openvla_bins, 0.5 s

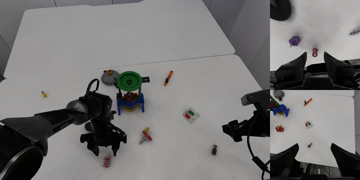R 319 101 567, -15 15 98, 96 -22 18, 99. L -98 209 643, 2 79 61, 100 0 -3, 51. Camera 688, 0 -60 -80

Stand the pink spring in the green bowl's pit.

128 128 128 128 128 128 255 128 128 128 128 128 127 130
